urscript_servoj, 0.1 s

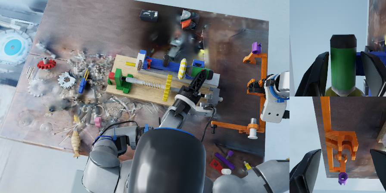R joints -95 -72 76 31 -51 -80 28, 316 -245 127, 24 0 -97, -3 100 0, 64. L joints -37 12 -65 -10 78 54 -19, 329 -69 129, 92 -40 3, 3 0 -100, 41. Camera -1 41 859, 31 6 -95, 19 -98 0
servoj([-1.6536, -1.2578, 1.3215, 0.5372, -0.8817, -1.3938, 0.4858]) # right
rq_move(54) # right
servoj([-0.6463, 0.2117, -1.1408, -0.1667, 1.3573, 0.9446, -0.3358]) # left
rq_move(128) # left

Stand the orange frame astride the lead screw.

rq_move(55) # right
servoj([-0.6524, 0.2213, -1.1423, -0.1758, 1.3697, 0.9449, -0.3317]) # left
